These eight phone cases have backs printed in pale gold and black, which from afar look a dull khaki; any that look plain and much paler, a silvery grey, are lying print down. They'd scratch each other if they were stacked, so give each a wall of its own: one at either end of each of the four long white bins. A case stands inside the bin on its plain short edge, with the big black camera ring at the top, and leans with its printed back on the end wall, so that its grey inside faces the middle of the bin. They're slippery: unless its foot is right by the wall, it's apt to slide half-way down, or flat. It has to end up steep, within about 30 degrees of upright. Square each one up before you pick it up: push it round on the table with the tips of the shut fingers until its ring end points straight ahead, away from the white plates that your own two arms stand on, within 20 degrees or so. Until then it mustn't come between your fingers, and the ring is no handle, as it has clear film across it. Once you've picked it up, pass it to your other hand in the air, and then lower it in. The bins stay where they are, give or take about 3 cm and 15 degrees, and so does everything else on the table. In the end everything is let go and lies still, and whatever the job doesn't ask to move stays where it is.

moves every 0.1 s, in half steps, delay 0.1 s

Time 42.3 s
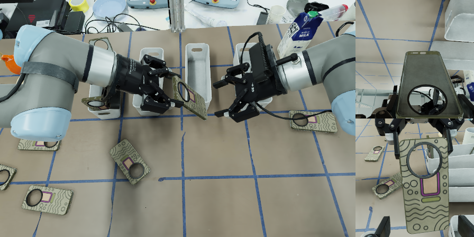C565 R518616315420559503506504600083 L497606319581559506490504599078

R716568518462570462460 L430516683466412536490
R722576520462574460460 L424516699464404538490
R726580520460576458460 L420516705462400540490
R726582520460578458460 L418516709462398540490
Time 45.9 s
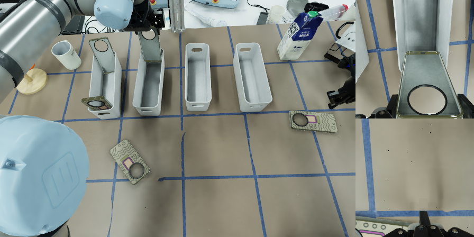C565 R634669335500600500600500501000 L466633397501597525400500506078

R498518460 L502554498
R499510440 L502534498
R499502424 L502520498500500500514
R499500414 L502512498500500500510
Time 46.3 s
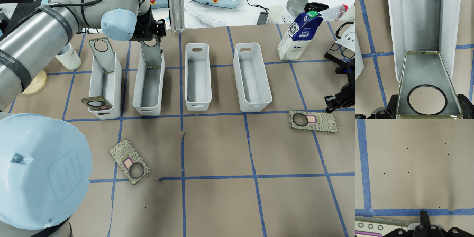C565 R634672330500600499600500501000 L466639397501597525400500506078

R491498398 L502508498500500500510
R485498388 L502504500500500500510
R473498378 L502492496500500500510
R463498374 L502478494
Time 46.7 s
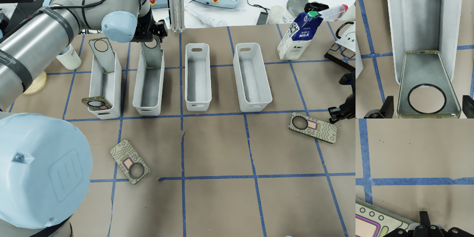C565 R633672318500600499600500501000 L466639397501597525400500506088

R449498376 L502446484
R437498379 L502412476
R423500387 L500382468
R413500393 L500366462
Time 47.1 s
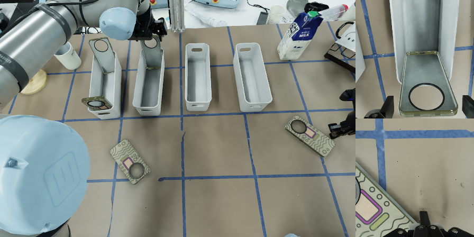C565 R628671305500600499600500501000 L466635396501597525400500506088

R401500405 L500380466
R391500413 L500398470
R397500431 L500428480
R405500445 L500454486
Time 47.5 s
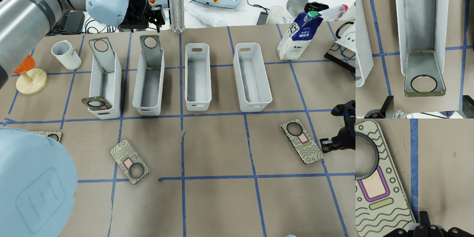C565 R615671292500600499600500501000 L466621391501597525400500506088

R430494461 L502472492
R452490474 L502482496
R472468486 L502486498
R486448494 L502490498
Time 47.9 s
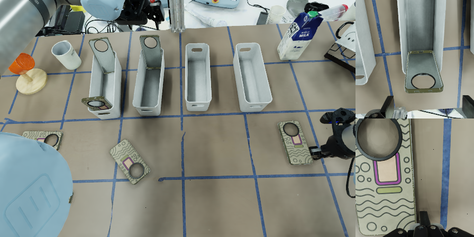C565 R608671288500600500600500501000 L466618391501597525400500506088

R478444516500500500540 L502490500
R468448536502500500540 L502490500
R447464559502500500540 L502492500
R431480577502500500540 L502492500
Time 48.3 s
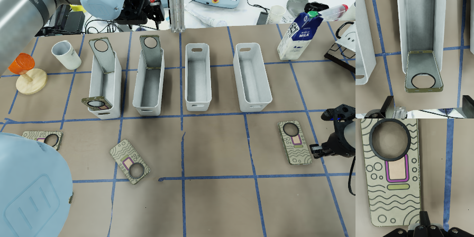C565 R605665289500600500600500501004 L466618391501597525400500506088

R433492573500500500540 L502492498
R439500563500500500540 L500492498
R456502542500500500540 L500492498
R472502526500500500540 L500492498
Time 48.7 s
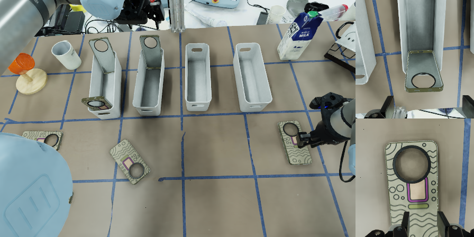C565 R597663298500600500600500501043 L466618391501597525400500506088

R484502514500500500540 L500494498
R492500508500500500534 L500494498
R496500504500498500518 L500496500
R498500502500498500508 L502496500
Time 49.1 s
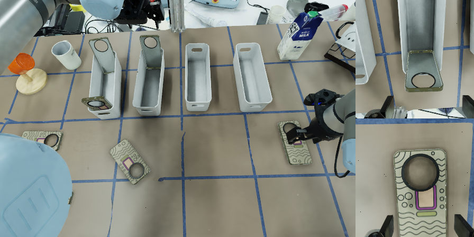C565 R595664299500600500600500501080 L466618390501597525400500506088

R498500500500498500506 L502496500
L502496500
L502496500
L502496500
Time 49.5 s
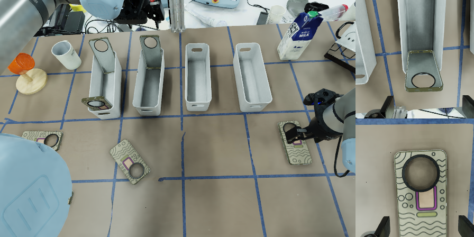C565 R595664300500600500600500502087 L466617390501597525400500506088

L500496500
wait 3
R502512500 L500498498500498500500
R502522500500498500500 L502498494498496498500
R502542500500496500500 L504496486496492496500
R504558498500494500500 L506496478494488494500
R502562498 L510492466490482490500
R502560498 L512492456486476488500
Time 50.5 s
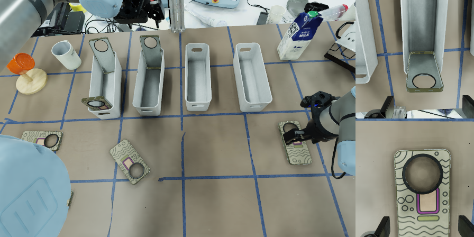C565 R595669300500600500600500504087 L466616389502597524400502502088

R502544498 L513490442482470484500
R502530500 L515488432478464480500
R502516500500500500460 L517484422476458476500
R502506500500500500460 L521482412474452474500
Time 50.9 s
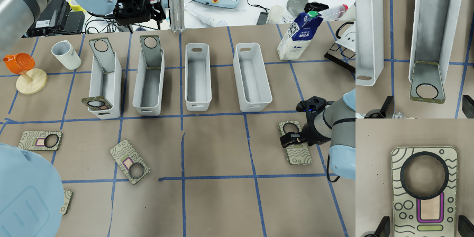C565 R595673299500600500600500505087 L468615382507598517401508489088

R502500500500500500460 L523482406472448472500
L525480400470446470500
R502486500500500500460 L525480398468444470500
R502476500500500500460 L525480398468444470500
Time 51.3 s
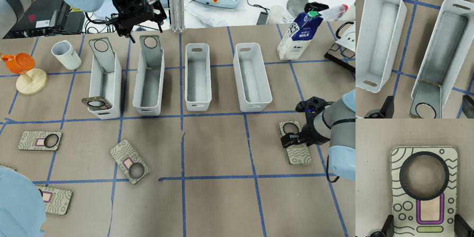C565 R595674299500600500600500505077 L471613372514599509406516470088

R494442502502498502460 L525478398468444470500
R488412504502494502460 L525478398468444470500
R456392510508480510490 L525478398468444470500
R424380515514466516490 L525478398468444470500
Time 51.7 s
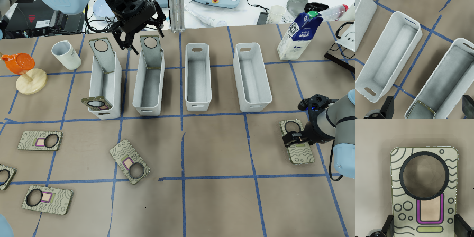C565 R594666299499600501600501506077 L474609358527596500420522444088

R380386523522446524490 L525478398468444470500
R348392527528432530490 L525478398468444470500
R324400532534420534490 L527478398468444468500
R312406532536414538490 L527478398468444468500
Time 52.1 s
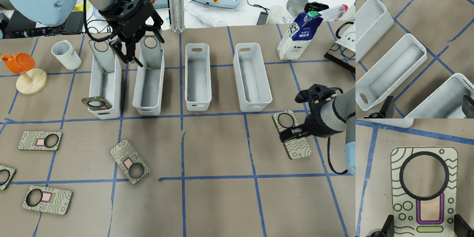C565 R582655302490599507596508525077 L477607348538592495436523427088

R304408532538412538490 L527478398468444468500
R302408532538410540490 L525478400468444470500
R300408532538410540490 L525478400468444470500
R300408532538410540490 L525478400468444470500
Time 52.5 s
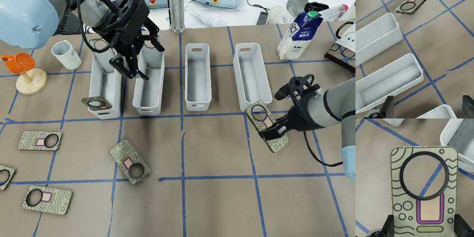C565 R556643306468593515575516564077 L481603334552585494460518410088

R300408532538410540490 L525478406468446470500
R300410532536410540490 L523480410470448472500
R302412530536410540490 L521482420474454476500
R304412530536410540490 L517484428476460478500
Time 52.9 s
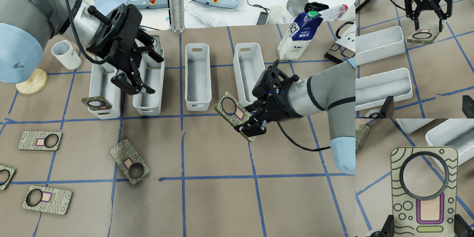C565 R535633309450585514548514587077 L483601324562578496481511402088

R324420526532420536490 L515488440480466482500
R342428523530428532490 L512490450484472484500
R376444517524444524490 L510494464488478488500
R406458515518458518490 L506496474492484492500
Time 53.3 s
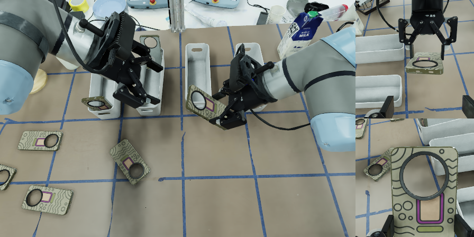C565 R512623313433574504510505599077 L486599316569572500497502400088

R440474509512474512490 L504498484494490494500
R464484506506484508490 L502500490496494496500
R482492504502492504490 L500502494
R492496504 L500502498
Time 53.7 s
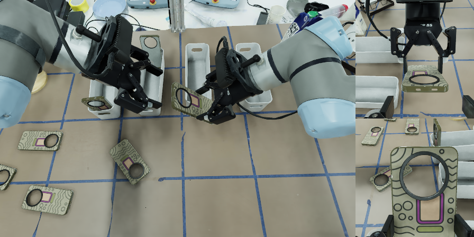C565 R505620314430571500499500600077 L486598314570571501501500400088

R496498502
hold
hold
hold
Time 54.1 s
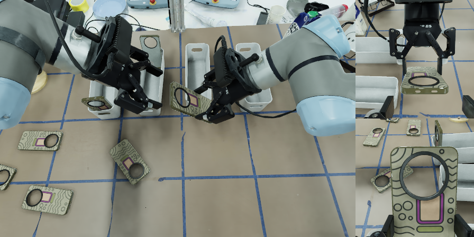C565 R504619314430571499499500600077 L486598314571571501502500400088

L506508500
L512516500
L528530502
L542544502
L554554501
L560560501
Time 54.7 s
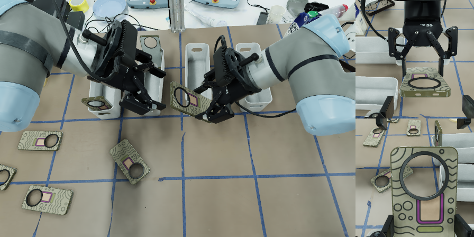C565 R504619314429571499499500600077 L489602314571571501502500400088

L554554501
L546548500
L528530500500502500460
L512514500500502500460
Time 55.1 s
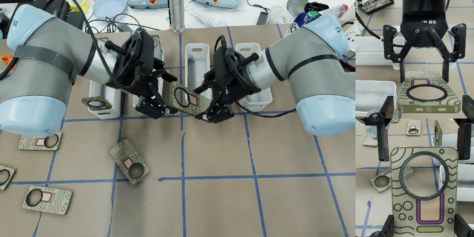C565 R504619314429571499499500600077 L496608314571570501502500400088

L502506500500502500460
hold
L500502498500500500460
L500502498500500500460
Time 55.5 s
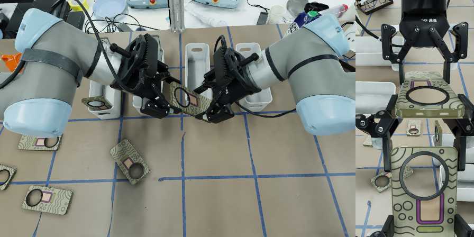C565 R504619314429571499499500600077 L496608314571570501501500400078

L500502498500500500460
R500500500500500500514
R498500500500500500511
R508490500500500500511
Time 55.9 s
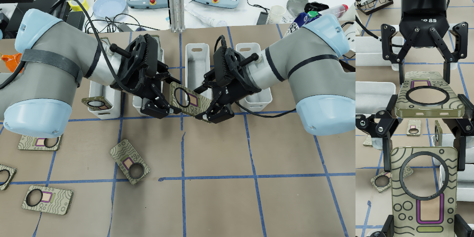C565 R504619314430571499499500600077 L496608314571570501501500400078

R518480502500500500511
R548452502500500500510 L494502502504508504490
R576424503 L490502506506514508490
R596402503 L474502514516534516490
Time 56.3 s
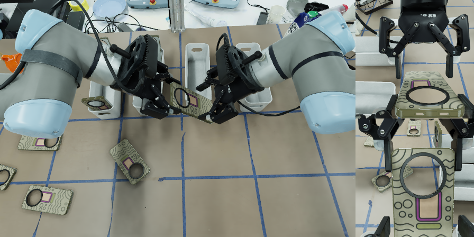C565 R507616314429571499499501600087 L496609314571571501500501400078

R610388501 L462504522524550524490
R598402501 L442508533536574536490
R582418499 L428510539546594544490
R556444499 L416510545552608552490
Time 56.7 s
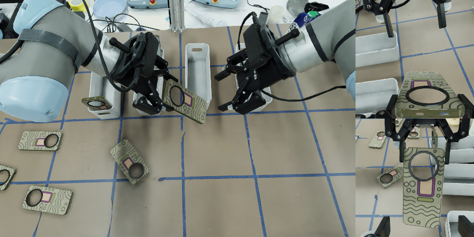C565 R518605314429571499499501600087 L492609316564577495482509402078

R534466500 L408512549557618555490
R518482500 L404510553559624557490
R510490500 L403510555559626559490
R506494500 L403510557559626559490
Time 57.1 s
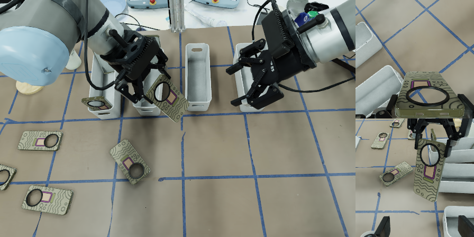C565 R523600314429571499499501600087 L480611323537592491431521431078

R504496500 L403510559559626561490
L411508555555614555490
L420506553550604552490
L438504541538582540490
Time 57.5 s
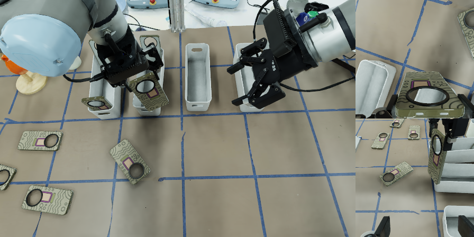C565 R523600314429571499499501600087 L468613329512599502403512478078

L452500530530562530490
L470498518520540520490
L482498510512524512490
L492498506506512506490
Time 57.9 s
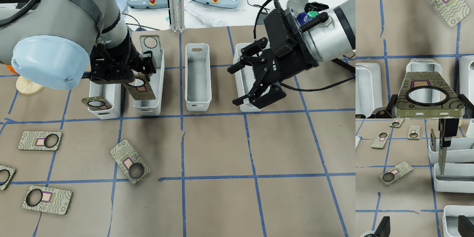C565 R524600314430571499499500600087 L463613333502599512400502501078

L496500502502506504490
hold
hold
hold
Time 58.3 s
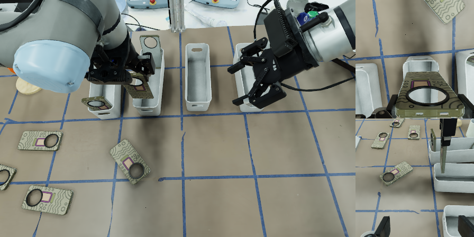C565 R524600314430571499499500600087 L462613333501599513400500505078

hold
L504512504
L506522508500498500490
L506552508
L506580508
L504604504
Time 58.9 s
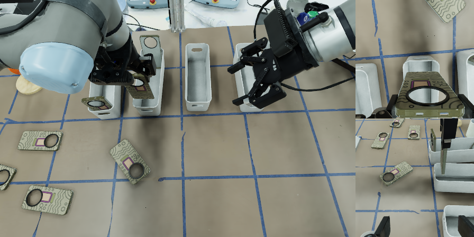C565 R524600314430571499499500600087 L463615334500599513400500505078

L502618502
L502620500
L500618500
L500598500
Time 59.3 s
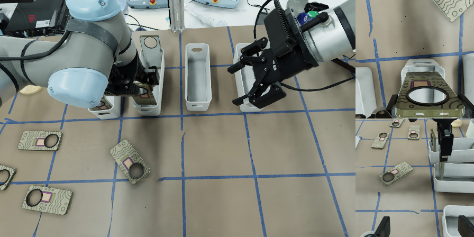C565 R524600314430571499499500600087 L463630334500599513400500505078

L500580498
L500554498
L500534498
L500520500500498498514
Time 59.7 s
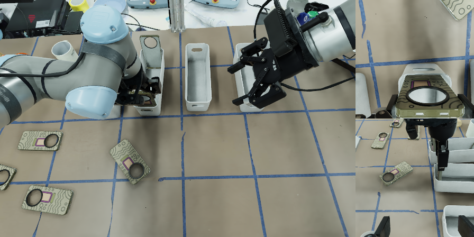C565 R524600314430571499499500600087 L463638334500599513400500505078

L500512500500498498510
L500508500500498498510
L500504500500498500510
L500490498500500500510
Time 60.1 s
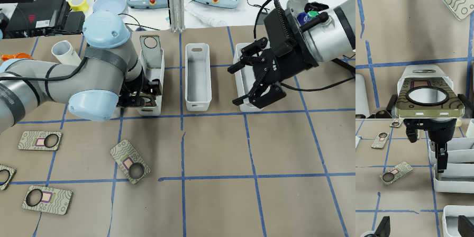C565 R524600314430571499499500600087 L463640334501599514400500504088

L498476498
L498442494
L500408492
L500380504
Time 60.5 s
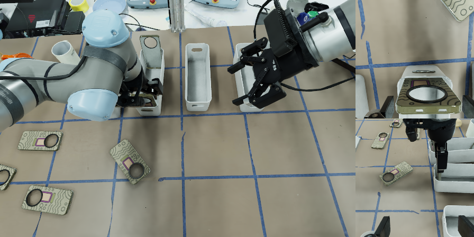C565 R524600314430571499499500600087 L463638334500599513400500504088

L500364514
L500380520
L500398520
L500430516
